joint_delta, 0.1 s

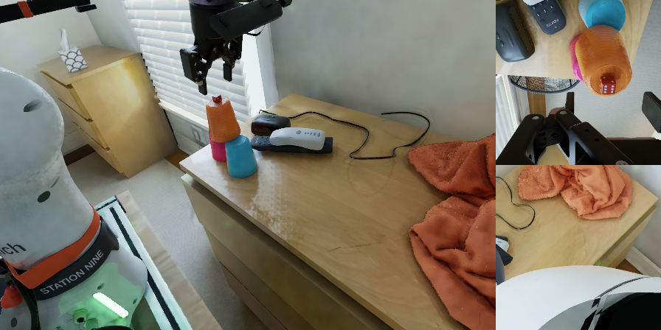R joints 27 -23 -14 -154 14 134 -95, 368 140 212, -4 27 -96, -99 -15 0, 70. Camera 98 -380 438, 40 67 -62, 78 -61 -16

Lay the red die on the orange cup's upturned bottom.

R479441510534466408532519
